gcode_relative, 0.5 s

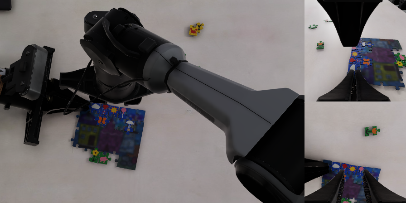R 282 3 48, 2 2 -100, -2 -100 -2, 26. L 278 62 11, -10 -89 -44, -99 10 2, 1. Camera 19 -10 831, 31 -6 -95, -1 -100 6

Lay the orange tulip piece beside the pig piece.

T1 G91 G1 X30.1 Y-12.7 Z-4.9 A0.0 B0.2 C3.0 S27.1
T2 G91 G1 X0.0 Y0.0 Z0.0 A0.0 B0.0 C0.0 S1.1
